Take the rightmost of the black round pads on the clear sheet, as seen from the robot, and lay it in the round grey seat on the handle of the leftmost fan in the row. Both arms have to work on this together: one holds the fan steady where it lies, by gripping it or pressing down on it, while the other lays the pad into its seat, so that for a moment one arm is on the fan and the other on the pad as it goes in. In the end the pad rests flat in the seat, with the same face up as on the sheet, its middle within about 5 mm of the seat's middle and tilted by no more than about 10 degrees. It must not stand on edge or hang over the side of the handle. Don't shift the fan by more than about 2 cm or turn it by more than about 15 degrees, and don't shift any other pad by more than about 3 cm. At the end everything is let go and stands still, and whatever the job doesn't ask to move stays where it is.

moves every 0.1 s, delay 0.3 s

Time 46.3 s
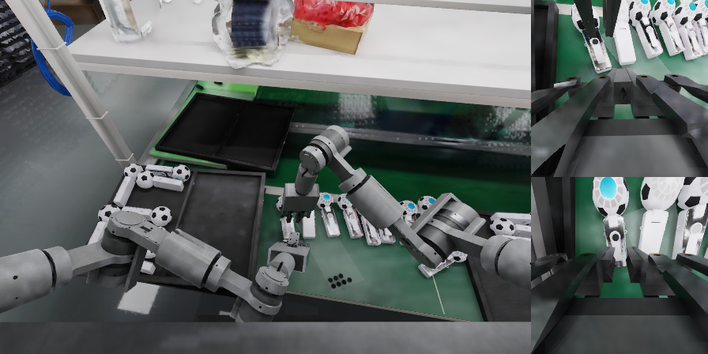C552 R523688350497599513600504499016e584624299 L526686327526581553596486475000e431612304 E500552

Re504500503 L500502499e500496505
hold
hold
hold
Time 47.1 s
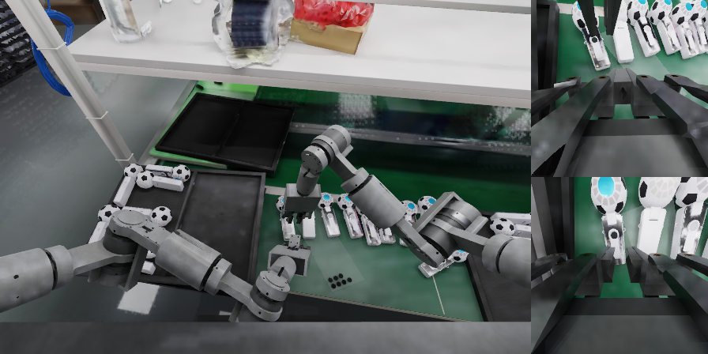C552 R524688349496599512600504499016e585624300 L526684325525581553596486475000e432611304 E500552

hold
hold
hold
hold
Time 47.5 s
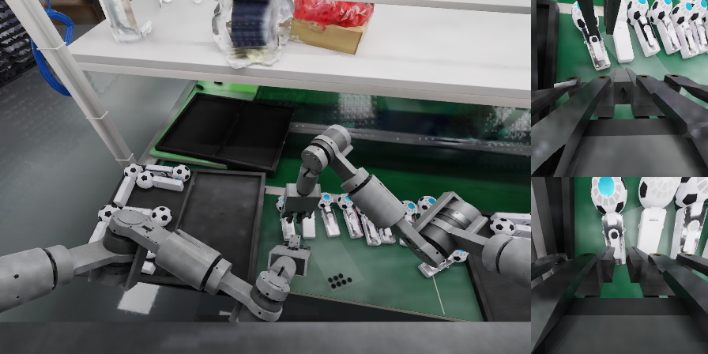C552 R524688349496599512600504499016e585624300 L526685325525581553596486475000e432611304 E500552

hold
hold
hold
hold
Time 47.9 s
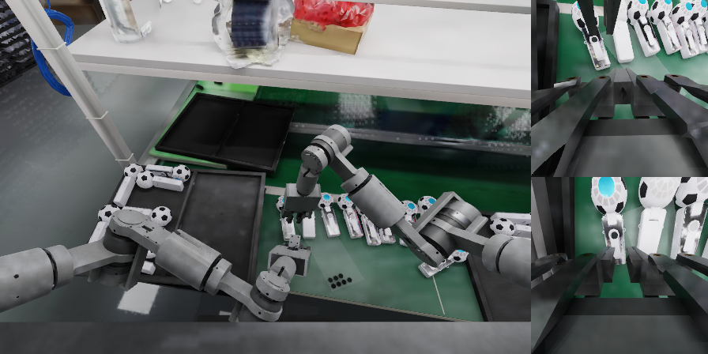C552 R524688349496599512600504499016e585624300 L526685325525581553596486475000e432611304 E500552

done
